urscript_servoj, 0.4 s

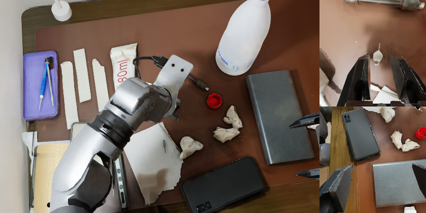R joints 25 -85 -9 1 43 -20 71, 170 -240 113, 12 69 -71, 99 -14 3, 79. L joints -76 12 -52 36 -69 69 17, 340 -43 23, 30 -29 -91, -68 -73 0, 27. Camera 105 29 712, 31 -7 -95, -21 -98 0
servoj([0.4312, -1.4877, -0.1491, 0.0183, 0.7447, -0.3537, 1.2343]) # right
rq_move(4) # right
servoj([-1.3346, 0.2169, -0.9109, 0.6256, -1.2004, 1.2092, 0.3024]) # left
rq_move(169) # left

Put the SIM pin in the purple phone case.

rq_move(0) # right
servoj([-1.2923, 0.2202, -0.9454, 0.6251, -1.1660, 1.1552, 0.2755]) # left
rq_move(168) # left
